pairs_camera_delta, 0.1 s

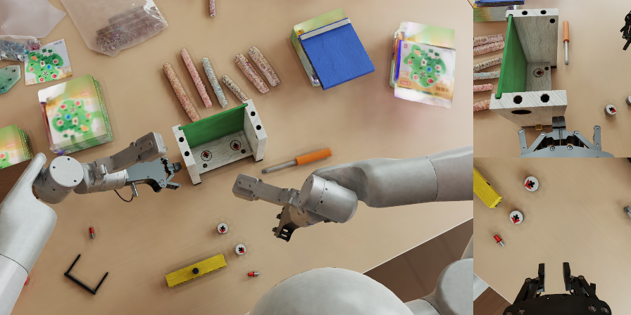R 95 144 1020, -23 29 93, 32 -88 35, 24. L -131 22 997, 72 -8 69, 36 89 -27, 0. Camera 1126, 0 -28 -96

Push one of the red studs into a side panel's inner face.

R: position x=-38 y=+60 z=+2 rotation rx=+2.3 ry=+2.2 rz=-12.7 grip=-1 | L: rotation rx=+0.0 ry=+0.0 rz=-0.1
